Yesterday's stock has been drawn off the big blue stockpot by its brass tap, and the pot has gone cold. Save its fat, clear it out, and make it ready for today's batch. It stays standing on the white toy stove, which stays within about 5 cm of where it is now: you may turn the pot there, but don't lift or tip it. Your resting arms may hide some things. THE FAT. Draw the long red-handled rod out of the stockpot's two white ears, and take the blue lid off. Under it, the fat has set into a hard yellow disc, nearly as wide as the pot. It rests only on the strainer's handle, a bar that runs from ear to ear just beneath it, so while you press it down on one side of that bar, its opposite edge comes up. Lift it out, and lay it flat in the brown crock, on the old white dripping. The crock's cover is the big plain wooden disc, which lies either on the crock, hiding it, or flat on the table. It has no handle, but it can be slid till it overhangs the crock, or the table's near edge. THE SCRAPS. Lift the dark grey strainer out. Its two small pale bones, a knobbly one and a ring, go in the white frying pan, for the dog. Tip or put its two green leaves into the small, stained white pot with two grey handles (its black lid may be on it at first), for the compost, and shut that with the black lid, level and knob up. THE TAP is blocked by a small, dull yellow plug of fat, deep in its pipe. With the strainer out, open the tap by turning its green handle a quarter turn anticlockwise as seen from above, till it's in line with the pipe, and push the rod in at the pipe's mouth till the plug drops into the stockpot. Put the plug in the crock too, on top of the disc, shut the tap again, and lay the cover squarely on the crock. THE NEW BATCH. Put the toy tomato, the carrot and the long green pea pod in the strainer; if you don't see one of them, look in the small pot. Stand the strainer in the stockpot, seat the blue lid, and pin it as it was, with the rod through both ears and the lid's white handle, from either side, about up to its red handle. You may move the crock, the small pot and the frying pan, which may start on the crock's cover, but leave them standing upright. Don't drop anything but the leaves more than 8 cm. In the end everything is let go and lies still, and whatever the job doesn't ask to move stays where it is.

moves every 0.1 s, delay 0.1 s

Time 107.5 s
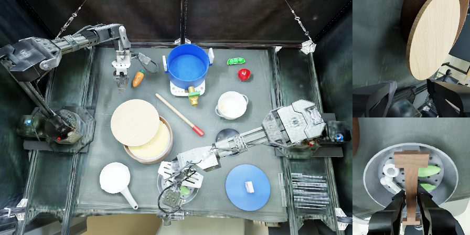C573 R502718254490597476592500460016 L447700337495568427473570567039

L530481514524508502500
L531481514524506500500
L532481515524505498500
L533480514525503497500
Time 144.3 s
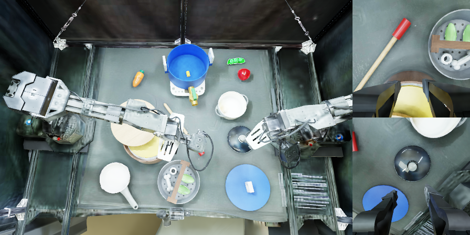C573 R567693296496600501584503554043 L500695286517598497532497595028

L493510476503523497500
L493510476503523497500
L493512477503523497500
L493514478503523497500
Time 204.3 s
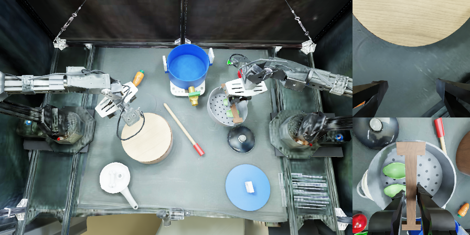C573 R546691321472595490406471483016 L449700320500600503576498565062

R508505516498501512490
R500501505495500517490
R496499502493501521490
R495498502492503521490
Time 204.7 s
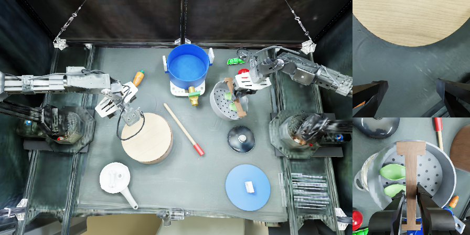C573 R548690326456589488413455480016 L449700320500600503576498565062

R495498501492503522490
R495499501492503522490
R497501501491504522490
R497501501491504521490
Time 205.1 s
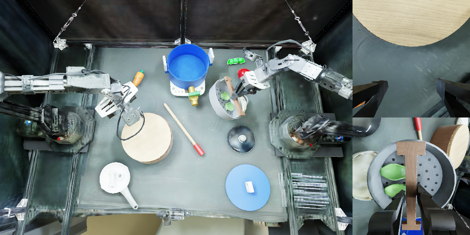C573 R547688326434573483428432483016 L449700320500600503576498565062

R498502500490503521490
R498503501490503522490
R501504502490503522490
R503504503490503522490
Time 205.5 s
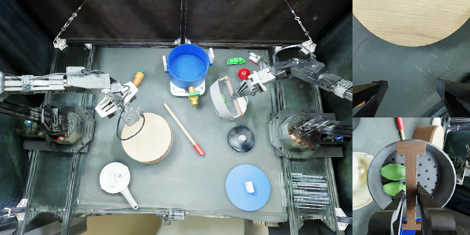C573 R546687326418552478449415488016 L449700320500600503576498565062

R506504503490503522490
R508504504490503522490
R511503505489503523490
R514502505490503523490
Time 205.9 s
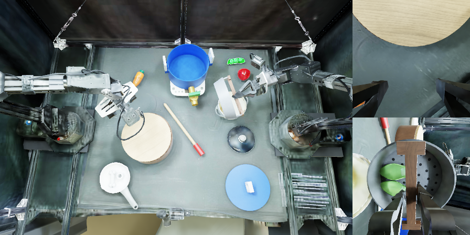C573 R549687327407527475473404495016 L449700320500600503576498565062

R516501505490503523490
R515501505491503521490
R511501503492502515490
R510501501493502512490
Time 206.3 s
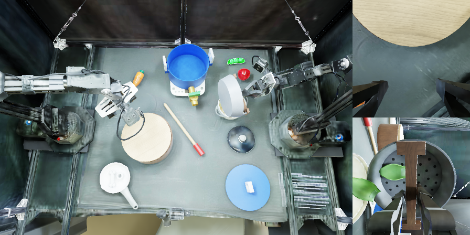C573 R554687329403501475498400502016 L449700320500600503576498565062

R509501500494501512490
R510502502494502512490
R509501503495502511490
R509501503495502511490
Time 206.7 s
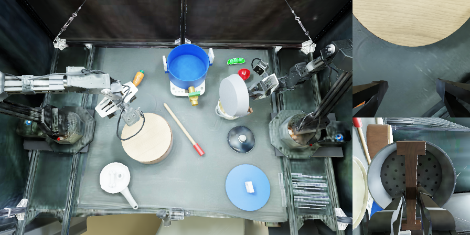C573 R557688330404487475511401507016 L449700320500600503576498565062

R509501502495502511490
R508501502496502508490
R505500501497502505490
R503499501498502502490
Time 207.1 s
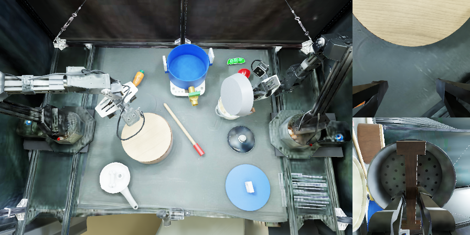C573 R559688331406477475521403510016 L449700320500600503576498565062

R502499500498502501490
R502499499
R502499499
R502499499
R502499499
R502499499
R502499500
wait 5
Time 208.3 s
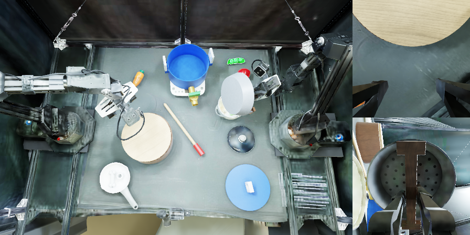C573 R560688331406476476523403510016 L449700320500600503576498565062

hold
hold
hold
hold
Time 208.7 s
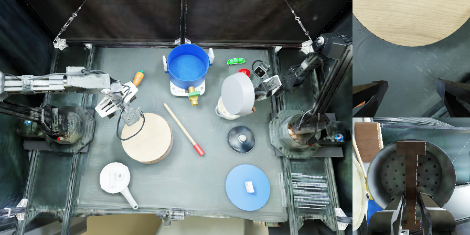C573 R560688331406475477523403511016 L449700320500600503576498565062

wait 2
R495497499502500494490
R490495497504500487490
R486493495506499481490
R484492494506499478490
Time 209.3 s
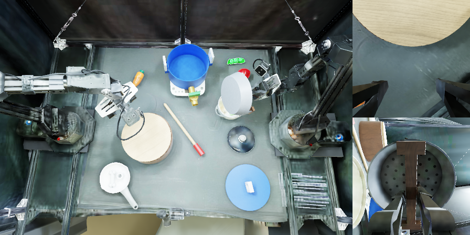C573 R558687331404484478514401509016 L449700320500600503576498565062

R483495494507499478490
R483497495508499478490
R483499496508500478490
R484499497508500478490
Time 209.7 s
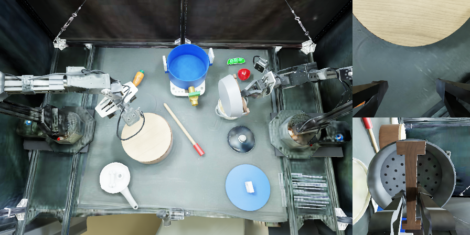C573 R552686328404513476486401504016 L449700320500600503576498565062

R486496501509500478490
R487495503509500479490
R490494504509500479490
R491493505509499479490
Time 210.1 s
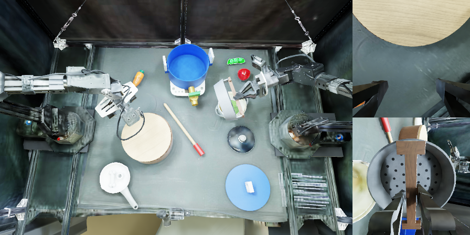C573 R548687326412541477459409499016 L449700320500600503576498565062

R493493505510499480490
R494493505510499480490
R487493493508498481490
R478492481506496483490
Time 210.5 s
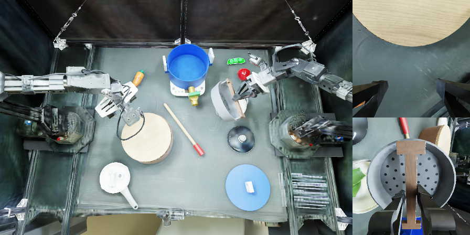C573 R548689324427565478435424494016 L449700320500600503576498565062

R478491481505496489490
R476490480505496492490
R474490479503497491490
R470490471502496490490
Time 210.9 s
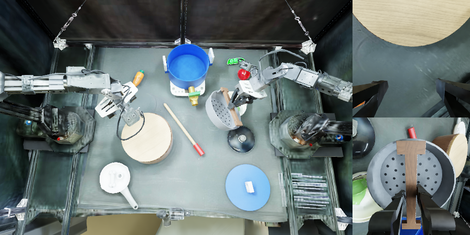C573 R543690316442578476422439490016 L449700320500600503576498565062

R475491478503496494490
R475491479503497495490
R472490477502498493490
R468490469501496491490
